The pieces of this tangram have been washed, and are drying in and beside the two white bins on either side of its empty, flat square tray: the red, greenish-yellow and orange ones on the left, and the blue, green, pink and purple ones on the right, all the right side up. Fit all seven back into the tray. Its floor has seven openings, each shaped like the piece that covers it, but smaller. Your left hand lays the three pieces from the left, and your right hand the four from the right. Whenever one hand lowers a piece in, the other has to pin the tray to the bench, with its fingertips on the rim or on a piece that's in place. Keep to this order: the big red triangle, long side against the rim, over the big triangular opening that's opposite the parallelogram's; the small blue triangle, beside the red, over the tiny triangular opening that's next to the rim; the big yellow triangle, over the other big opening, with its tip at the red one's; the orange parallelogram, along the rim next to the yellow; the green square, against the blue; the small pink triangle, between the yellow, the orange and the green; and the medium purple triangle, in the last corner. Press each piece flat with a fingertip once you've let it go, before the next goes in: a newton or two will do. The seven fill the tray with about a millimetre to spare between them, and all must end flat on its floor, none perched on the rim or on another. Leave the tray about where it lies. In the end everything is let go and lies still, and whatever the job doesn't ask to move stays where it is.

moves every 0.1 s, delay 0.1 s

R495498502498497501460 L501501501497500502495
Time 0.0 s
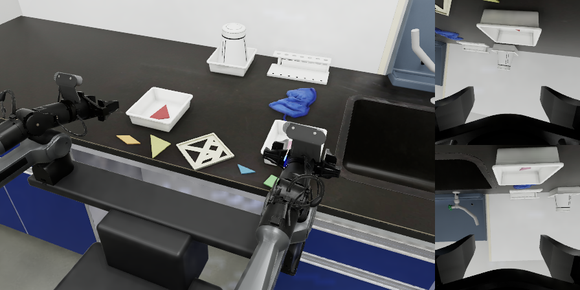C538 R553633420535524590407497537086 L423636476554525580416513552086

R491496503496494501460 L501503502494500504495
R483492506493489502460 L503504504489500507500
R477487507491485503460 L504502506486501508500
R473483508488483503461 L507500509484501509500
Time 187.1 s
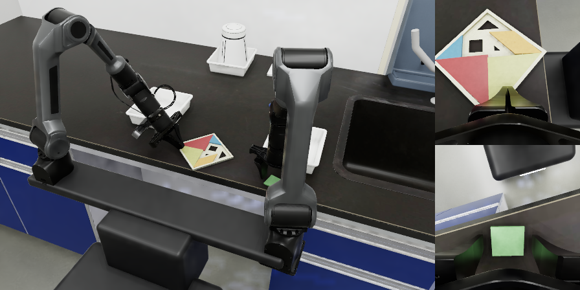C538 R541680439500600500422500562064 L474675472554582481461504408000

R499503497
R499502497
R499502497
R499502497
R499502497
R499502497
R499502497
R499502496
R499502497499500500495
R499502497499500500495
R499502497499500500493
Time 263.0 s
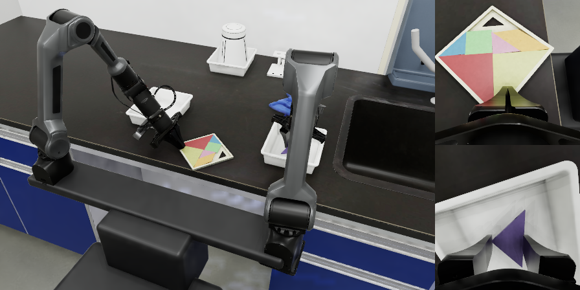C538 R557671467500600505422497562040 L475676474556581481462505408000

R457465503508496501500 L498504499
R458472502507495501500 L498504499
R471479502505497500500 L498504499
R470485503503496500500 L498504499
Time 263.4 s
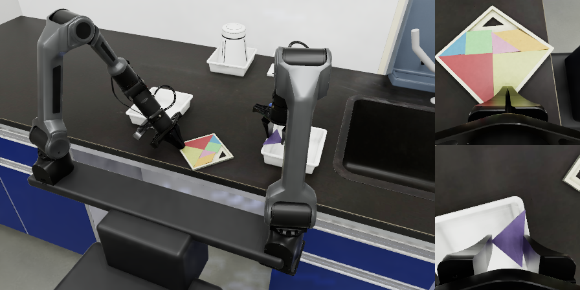C538 R543662467498599510418493557040 L475676474556581481462505408000

R466490502502494500500 L498504499
R460492502502492500500 L498504500
R470492503502494500500 L498504499
R472498503501494499500 L498504499
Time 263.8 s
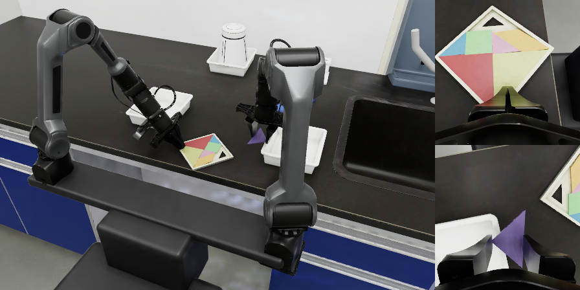C538 R532662466497599510415492552040 L475676474556581481462505408000

R470504503499494499500 L498504499
R465509503498492499500 L498504499
R473506505499494499500 L498504499
R477507507499495498500 L498504500
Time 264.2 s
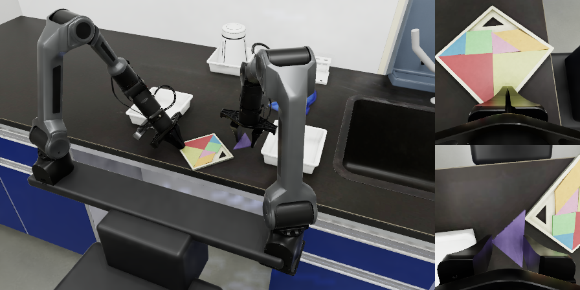C538 R520665464496600505410494544040 L475676474556581481462505408000

R480509508499496498500 L498504499
R481510508499496498500 L498504499
R483508508499496498500 L498504499
R486505509500497498500 L498504499
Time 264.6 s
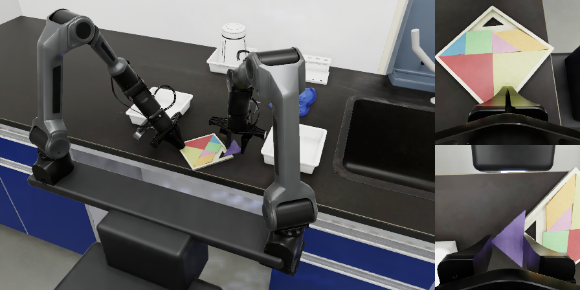C538 R514671464498600501408498539040 L475676474556581481462505408000

R489502510501497498500 L498504500
R491500508 L498504499
R493499508 L498504499
R494498508502499499500 L498504499
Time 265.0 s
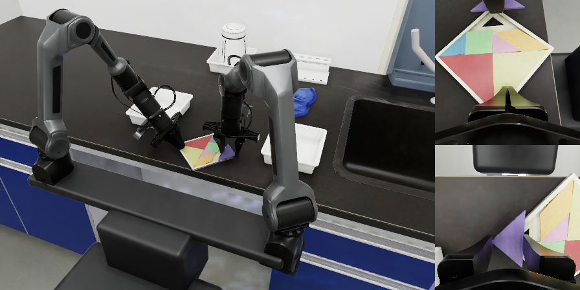C538 R510675464499600498407500536040 L475676474556581481462505408000

R494498509502499499500 L498504499
R493497510502498499500 L498504499
R494496510 L498504499
R496494509 L498504499
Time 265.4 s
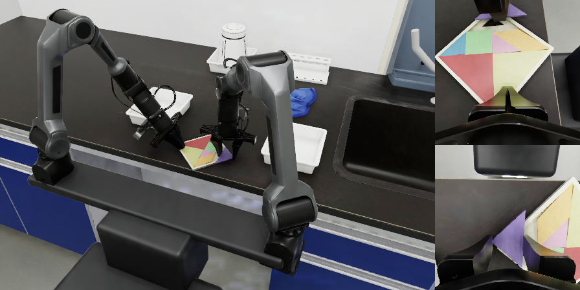C538 R508677464500600497406501535040 L475676474556581481462505408000

R498492509 L498504499
R499491509 L498504499
R499491509 L498504499
R499491509 L498504499
